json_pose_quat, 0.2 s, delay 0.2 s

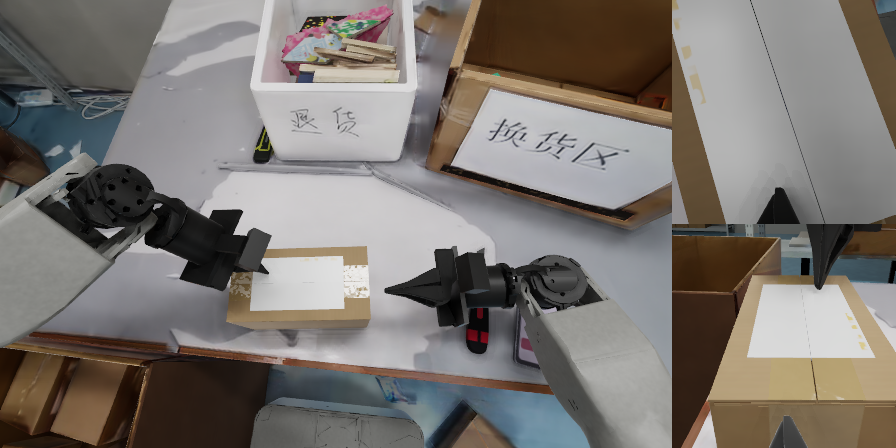R 431 -79 143, -12 99 -8, 99 12 0, 0. L 443 116 153, -11 -54 -84, -98 21 0, 0. Camera 337 -30 615, 37 8 -92, 10 -99 -5
{"right": {"position": [0.431, -0.079, 0.143], "rotation": [0.507, -0.488, -0.549, -0.452], "gripper": 0.000}, "left": {"position": [0.443, 0.116, 0.153], "rotation": [0.222, 0.603, -0.745, 0.180], "gripper": 0.000}}

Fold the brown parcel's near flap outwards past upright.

{"right": {"position": [0.427, -0.057, 0.128], "rotation": [0.504, -0.492, -0.549, -0.450]}, "left": {"position": [0.442, 0.113, 0.148], "rotation": [0.223, 0.604, -0.743, 0.180]}}
